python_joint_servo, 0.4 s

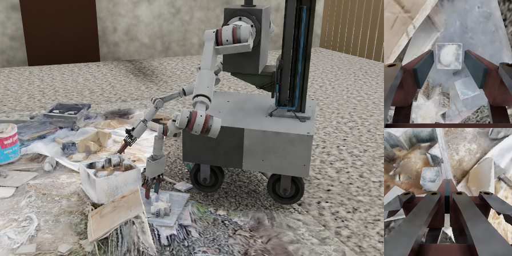R joints 140 -105 -144 -32 33 33 1, 664 136 150, 52 44 -73, 64 -77 -1, 0. L joints -80 -34 146 -115 -12 55 -43, 367 437 107, 18 -6 -98, -38 -93 -1, 47. Torso joints 49. Base. Camera -271 1903 995, 28 -90 -34, -96 -30 0
right.servo_j([2.436, -1.825, -2.521, -0.551, 0.571, 0.578, 0.011])
right.gripper.move(0.000)
left.servo_j([-1.404, -0.599, 2.549, -2.016, -0.211, 0.963, -0.754])
left.gripper.move(0.047)
torso.move(0.049)
base.move(0.000, 0.000, 0.000)

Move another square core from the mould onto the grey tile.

right.servo_j([2.437, -1.825, -2.522, -0.553, 0.567, 0.586, 0.013])
left.servo_j([-1.446, -0.542, 2.561, -2.120, -0.289, 1.039, -0.712])
left.gripper.move(0.048)
base.move(0.000, 0.000, 0.001)
